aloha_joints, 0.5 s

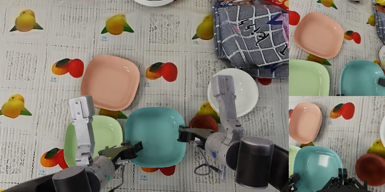R joints 35 62 -65 -123 116 21 -44, 354 -106 76, 39 41 -82, 11 -91 -40, 2. L joints -22 39 64 -128 -103 4 72, 311 30 78, 48 -30 -83, 10 -92 39, 2. Camera 172 -17 981, 28 1 -96, 3 -100 0
[-0.391, 0.676, 1.114, -2.228, -1.796, 0.078, 1.251, 0.03, 0.619, 1.089, -1.136, -2.153, 2.029, 0.361, -0.775, 0.03]

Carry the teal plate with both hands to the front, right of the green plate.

[-0.284, 0.607, 1.234, -2.241, -1.602, -0.051, 1.307, 0.00, 0.536, 1.203, -1.179, -2.205, 1.923, 0.339, -0.644, 0.00]
